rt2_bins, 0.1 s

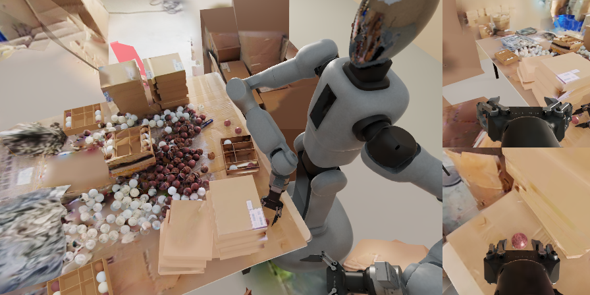R 271 173 22, 28 41 -87, 83 -56 0, 58. L 297 462 334, 75 -29 -59, -37 -93 -2, 102. Camera 528 584 1138, -10 -60 -80, -99 17 -1

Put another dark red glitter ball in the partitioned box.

0 127 128 128 128 129 129 181 128 128 128 128 128 128 0
